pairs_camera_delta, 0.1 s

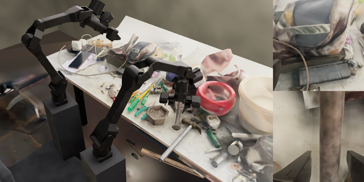R 204 97 1273, 2 77 64, 97 12 -19, 32. L -118 -294 1390, 61 25 75, 59 48 -65, 86. Camera 872, 0 -80 -59

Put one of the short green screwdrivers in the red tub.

R: position x=-1 y=-2 z=-2 rotation rx=-0.2 ry=-0.2 rz=+0.2 grip=-1 | L: position x=+0 y=+0 z=+0
